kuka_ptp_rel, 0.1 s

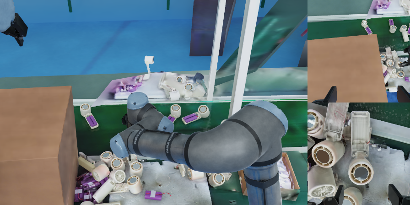R joints -48 -110 -99 -56 88 25, 546 14 133, 8 3 -100, 28 -96 0, 69. L joints 71 -101 46 -61 -82 -16, 382 342 733, 46 -1 -89, -2 -100 0, 88. Camera -400 -29 1120, 80 -2 -60, -2 -100 0

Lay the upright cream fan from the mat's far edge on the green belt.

R: PTP_REL {A1 -0.21, A2 -1.08, A3 -0.96, A4 2.80, A5 0.57, A6 -0.44}
R: GRIP(69.5)
